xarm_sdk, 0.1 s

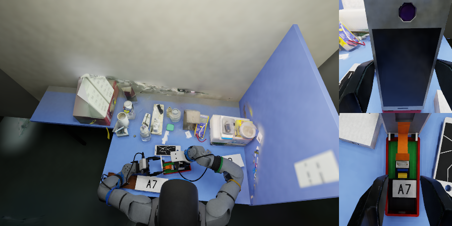R 229 2 115, -12 48 -87, 98 21 -1, 35. L 209 89 110, 21 -98 -1, -98 -21 -1, 64. Camera 6 42 1026, 50 2 -87, 8 -100 2
right.set_servo_cartesian([229.2, 1.7, 114.9, -179.0, -29.8, 101.5])
right.set_gripper_position(364)
left.set_servo_cartesian([209.5, 89.2, 110.0, -141.5, -89.3, -116.7])
left.set_gripper_position(664)

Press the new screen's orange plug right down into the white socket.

right.set_servo_cartesian([229.9, 4.7, 105.9, -179.6, -29.5, 101.9])
right.set_gripper_position(376)
left.set_servo_cartesian([209.4, 88.9, 110.1, -139.3, -89.4, -119.0])
left.set_gripper_position(546)
